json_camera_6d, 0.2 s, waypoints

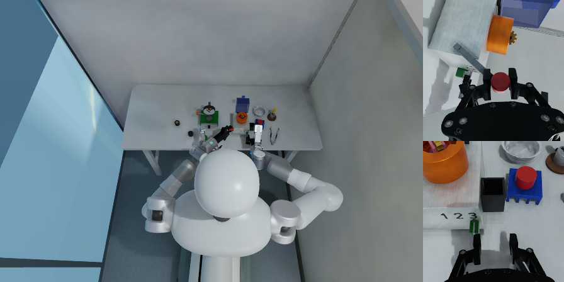R 243 -22 1431, 3 -48 88, 100 4 -2, 35. L 106 -69 1389, 68 -54 50, 0 -68 -73, 20. Camera 1303, 0 -47 -89
{"right": {"position": [0.243, -0.022, 1.431], "rotation": [0.027, -0.878, -0.477, 0.999, 0.039, -0.017], "gripper": 0.035}, "left": {"position": [0.106, -0.069, 1.389], "rotation": [-0.735, -0.499, 0.460, 0.003, -0.680, -0.733], "gripper": 0.020}}

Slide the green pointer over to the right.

{"right": {"position": [0.260, -0.030, 1.425], "rotation": [0.025, -0.885, -0.465, 0.999, 0.032, -0.007], "gripper": 0.036}, "left": {"position": [0.106, -0.077, 1.389], "rotation": [-0.735, -0.500, 0.458, 0.008, -0.681, -0.732], "gripper": 0.009}}
